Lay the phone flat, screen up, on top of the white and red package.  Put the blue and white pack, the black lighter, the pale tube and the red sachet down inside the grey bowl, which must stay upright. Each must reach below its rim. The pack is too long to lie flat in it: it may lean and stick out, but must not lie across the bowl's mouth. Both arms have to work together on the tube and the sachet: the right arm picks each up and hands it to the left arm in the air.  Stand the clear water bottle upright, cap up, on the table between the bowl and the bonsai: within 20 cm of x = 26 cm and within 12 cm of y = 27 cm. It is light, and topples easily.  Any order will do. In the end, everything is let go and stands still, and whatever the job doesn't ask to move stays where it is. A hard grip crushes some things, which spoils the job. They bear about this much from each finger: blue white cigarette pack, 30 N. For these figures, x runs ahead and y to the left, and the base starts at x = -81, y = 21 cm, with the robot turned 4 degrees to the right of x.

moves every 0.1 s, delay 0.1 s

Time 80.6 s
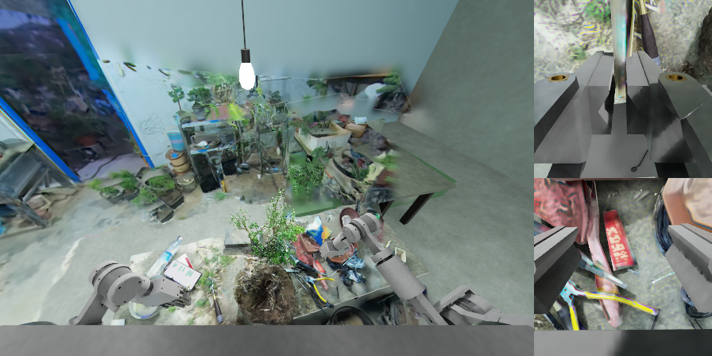C543 R570719346501598521599496513055e613644269 L419703296518598505595481523006e388638221 E500543

L431515513497496511500e444501520
L433516512499498508500
L435517511499497507500
L442521509499497506500
L451523509500498505500
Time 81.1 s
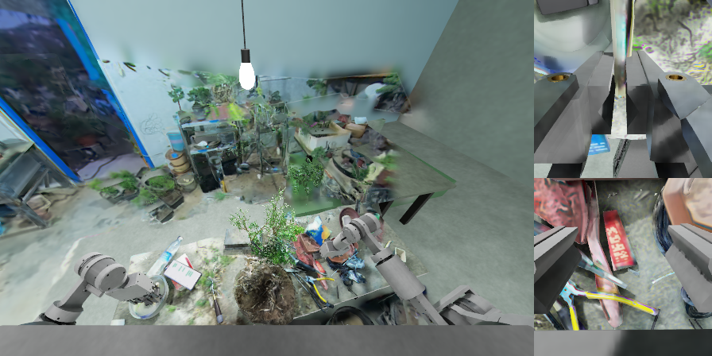C543 R570719346501598521599496513055e613644269 L385714301503600501596497529006e369638227 E500543

L469529507500499503500
L485535506e492498504
L494536505
L498535504
L500525505
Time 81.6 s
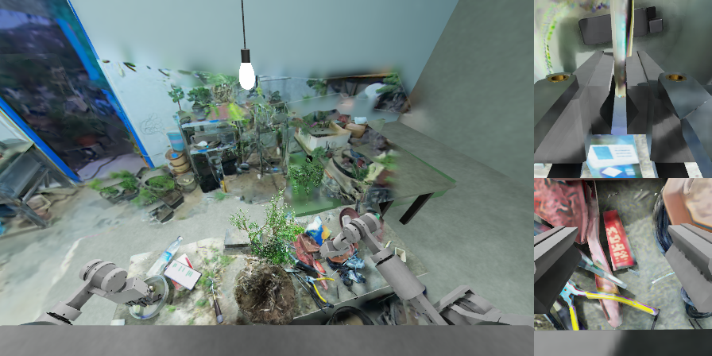C543 R570719346501598521599496514055e613644269 L375733301501600500596500530006e364636227 E500543

L500516505
L501506506
L500500505
L500499505
L500498505
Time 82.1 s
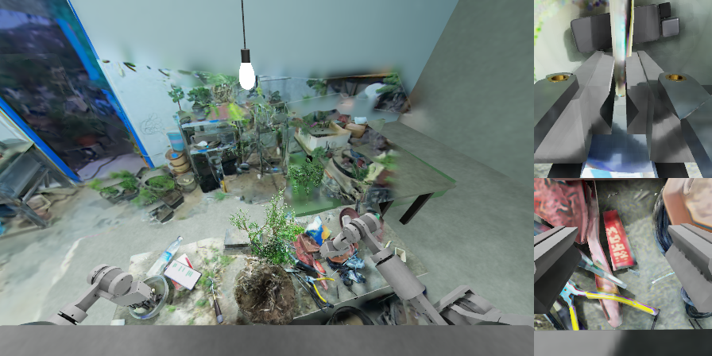C543 R570719346501598521599496514055e613644269 L375737301500600500596500530006e365637227 E500543

L500498505
L500498505
L500499503
L500499502
hold
hold
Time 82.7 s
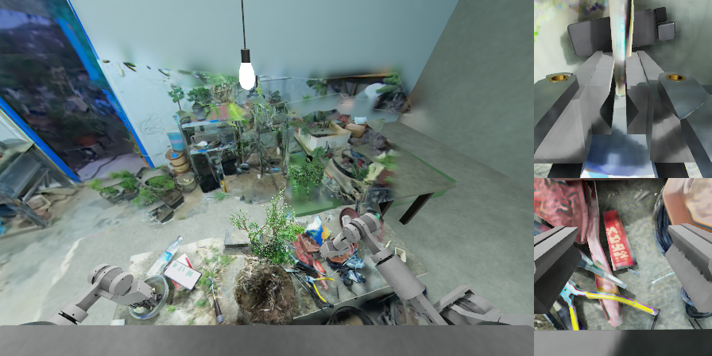C543 R570719346501598521599496514055e613644269 L376737302501600500595499530006e365637228 E500543

hold
R501503500499498500483 L500499500500500500518
R500505499497496500483 L500499500500500500518
R500509498495493500460 L500493500500500500513
R501512498494491500472 L500487500
R501513498493491500481 L501476500500500500508
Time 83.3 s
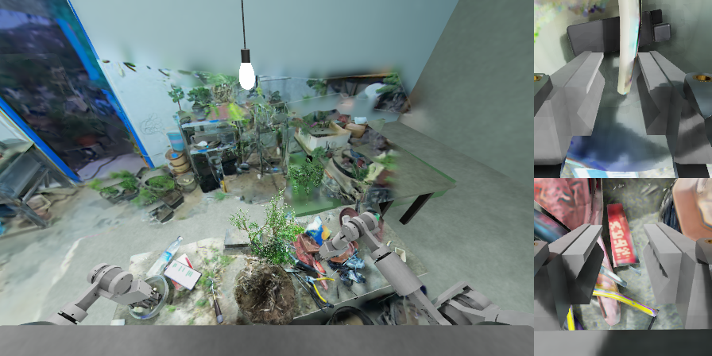C543 R569723345499599514597497524007e614643272 L376734302501600501595499530022e365636226 E500543

R501513499493490500500 L501465500501499500508
R501517499494492500506 L505466501507497501513
R500522500494493500506 L509472499512496501510
R500523500497496500505 L512479496515495501511
R499523502 L513482496516494501506e511474447
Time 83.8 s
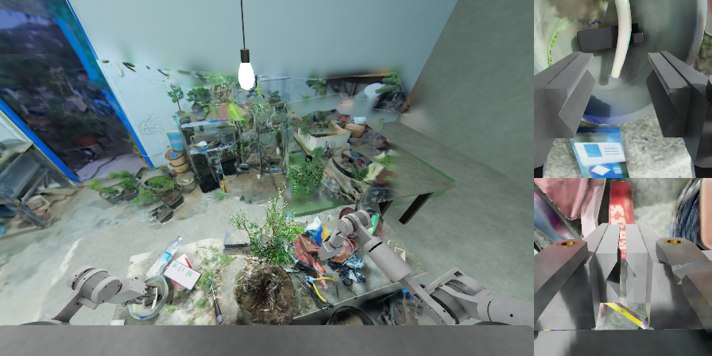C543 R569734345498600504593500538003e613642279 L379718303499598517594495535037e367632216 E500543

R500520500 L509489495511496501500e501478464
R499514500 L504493496507498501500
R499507500 L502496498504499500500
Le495497498
Le494499502
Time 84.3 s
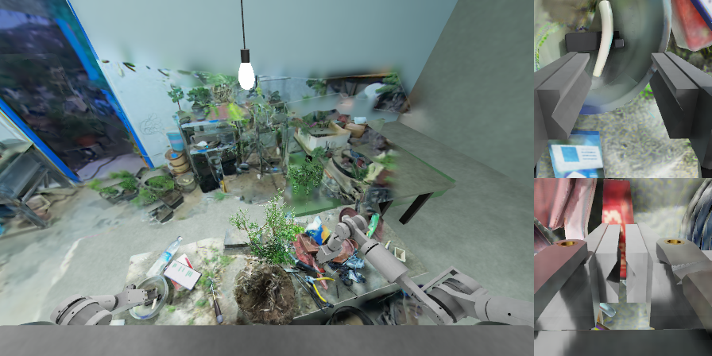C543 R570740345498600504593500538003e612642280 L382715302497596529592491539039e370626202 E500543

hold
hold
hold
R500501500
R500503501499499501500
R500503501
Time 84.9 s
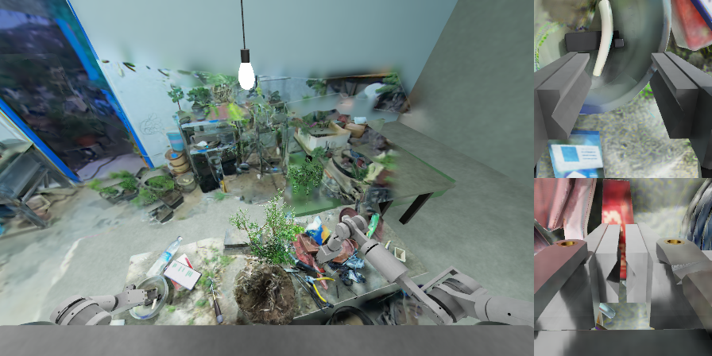C543 R569741345498600503592501539003e612642280 L382715302497596529592491538039e369625202 E500543

R500502500
R500503500
R500504500
R500504500
R500503500
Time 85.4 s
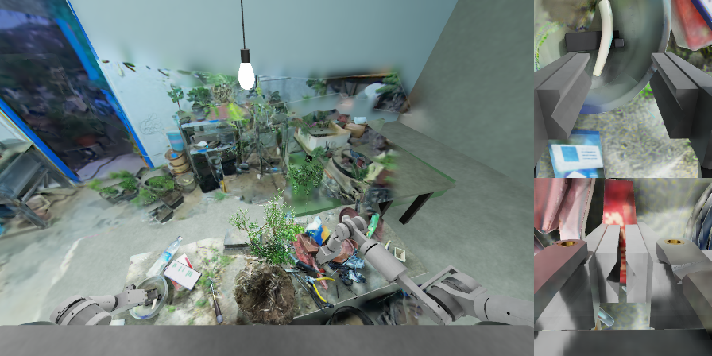C543 R570743345498600503592501539003e612642280 L382715302497596529592491538039e369625202 E500543

R500503500
R500500500
R500500500
R500500499
R500498499
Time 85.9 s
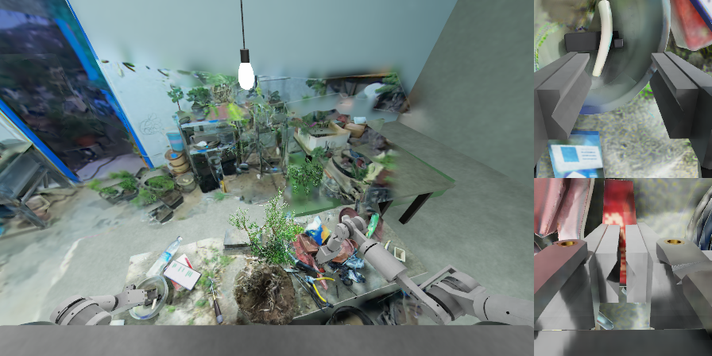C543 R569743345497600503592501539003e612642280 L382715302497596529592491538039e369625202 E500543

R500499500
R502500499500503500500
R504500499500506500500
R506500498500509500500
R508500498500512500500
